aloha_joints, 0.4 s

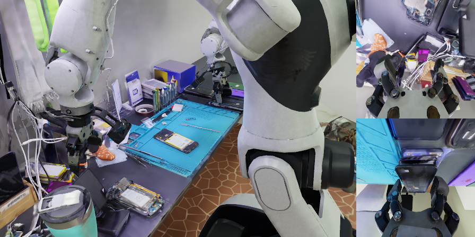R joints -144 50 111 -117 59 34 32, 232 -253 36, -26 1 -96, 1 -100 -1, 79. L joints 129 64 -77 -102 97 -1 22, 369 424 106, 7 1 -100, -39 92 -2, 99. Camera -136 791 549, 44 -75 -49, -87 -50 0
[2.252, 1.124, -1.346, -1.777, 1.695, -0.009, 0.388, 0.82, -2.520, 0.879, 1.937, -2.046, 1.024, 0.595, 0.560, 0.66]

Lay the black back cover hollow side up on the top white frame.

[2.258, 1.125, -1.335, -1.779, 1.717, -0.004, 0.363, 0.83, -2.539, 0.879, 1.930, -2.032, 1.013, 0.582, 0.551, 0.54]
